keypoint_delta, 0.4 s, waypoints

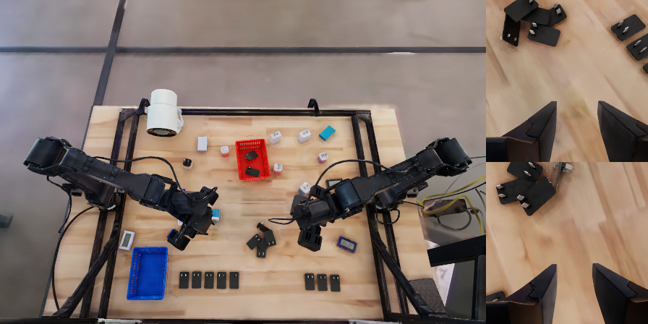R 190 922 207, -29 95 -5, 32 14 94, 26. L -101 924 195, 51 83 -23, -52 8 -85, 29. Camera 1041, 1 91 41, 100 -1 0

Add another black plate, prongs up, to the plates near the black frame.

R403515444529516552587503516 L457493529548476512518484533
